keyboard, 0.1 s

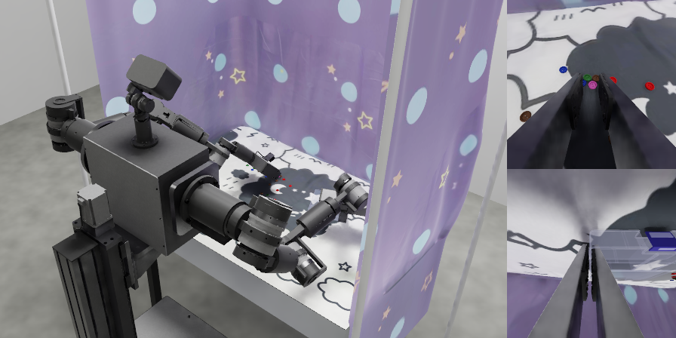R 316 1232 1531, 18 82 54, -95 1 30, 2. L 83 1237 1781, 58 70 42, 59 -1 -80, 16. Camera 1260, 0 56 83, 100 0 0

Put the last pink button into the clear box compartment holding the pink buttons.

R> x2 L> d1 f1 x1
